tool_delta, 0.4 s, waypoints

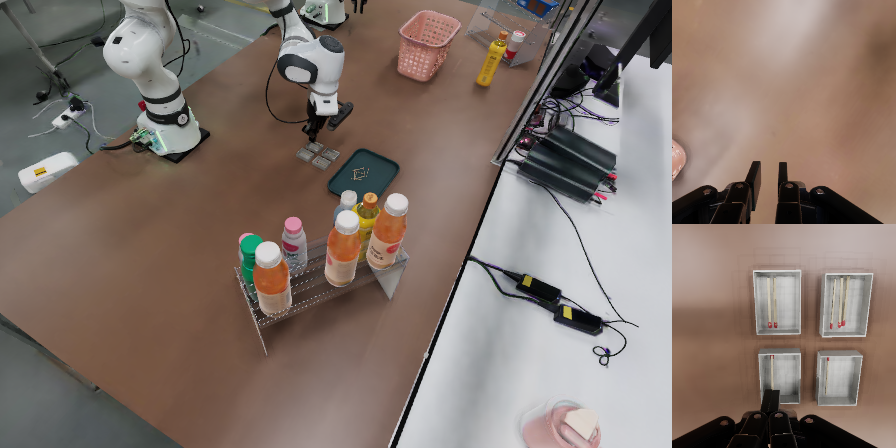R -26 849 985, -13 99 9, -52 1 -85, 1. L 117 592 1380, 0 100 -8, -99 -1 -13, 18. Camera 884, 5 81 59, 100 -6 0

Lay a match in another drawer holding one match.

R497504501500501502499 L500500500500500500499
